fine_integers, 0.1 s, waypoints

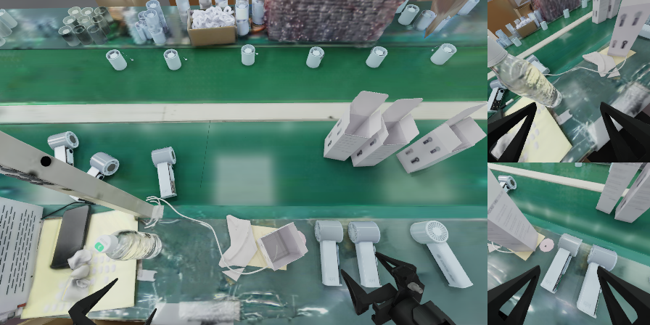R 371 -364 119, 71 30 -64, 38 -93 -1, 90. L 312 130 138, 76 -39 -52, -57 -79 -23, 99. Camera 403 -108 643, 39 1 -92, 0 -100 -2
37097,-36445,11921,-26493,-5164,-12375,8954,31213,12994,13815,24744,-9804,14787,9919

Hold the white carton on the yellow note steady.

39071,-42453,12921,-27123,-4969,-12112,8904,30696,8996,12315,23221,-10047,14355,9919
